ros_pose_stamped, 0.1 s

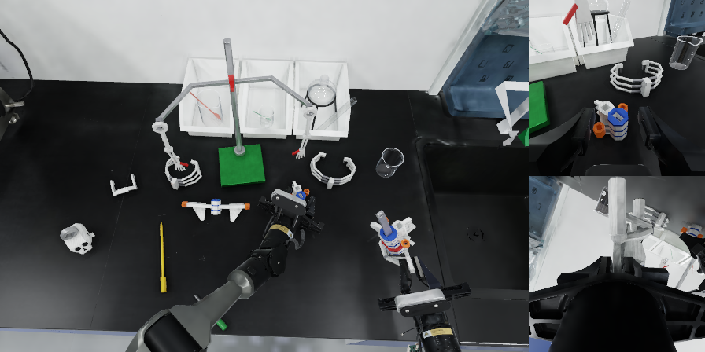R 349 -301 147, 97 8 -21, -16 89 -42, 8. L 535 -89 48, 86 -37 -33, -40 -91 -2, 47. Camera 170 -13 839, 47 2 -88, 4 -100 0
right_pose: {position: {x: 0.3486, y: -0.3005, z: 0.1468}, orientation: {x: -0.201, y: 0.751, z: -0.112, w: 0.618}}
right_gripper: {position: 0.0080}
left_pose: {position: {x: 0.5354, y: -0.0893, z: 0.0480}, orientation: {x: 0.798, y: -0.175, z: 0.566, w: 0.110}}
left_gripper: {position: 0.0472}

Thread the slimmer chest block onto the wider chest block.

right_pose: {position: {x: 0.3486, y: -0.3007, z: 0.1468}, orientation: {x: -0.201, y: 0.751, z: -0.112, w: 0.618}}
right_gripper: {position: 0.0000}
left_pose: {position: {x: 0.5379, y: -0.0915, z: 0.0454}, orientation: {x: 0.802, y: -0.171, z: 0.561, w: 0.115}}
left_gripper: {position: 0.0417}
